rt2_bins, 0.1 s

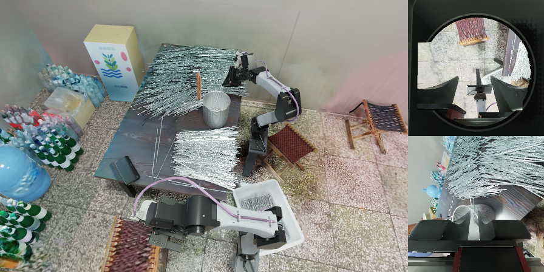R 237 -489 690, 74 -34 -57, -67 -47 -58, 19. L 281 348 805, 49 -2 -87, -1 -100 2, 87. Camera 148 500 1594, 12 -56 -82, -98 -21 0

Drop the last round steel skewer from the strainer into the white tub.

0 128 128 128 128 128 128 197 128 128 128 128 128 128 0
